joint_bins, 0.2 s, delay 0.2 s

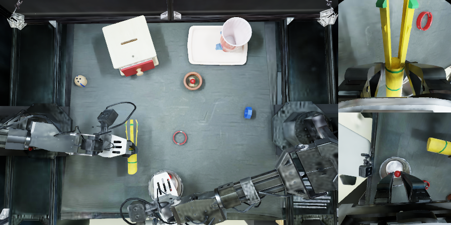R joints 22 29 -14 -4 59 10, -199 32 93, -5 27 -96, 97 25 2, 18. L joints -9 -15 52 -5 15 -94, -66 129 91, -12 -57 -81, 1 -82 58, 29. Camera 3 -6 849, 8 1 -100, 0 -100 -1

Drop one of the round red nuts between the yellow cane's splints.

128 128 128 128 128 128 0 128 129 131 135 116 145 0
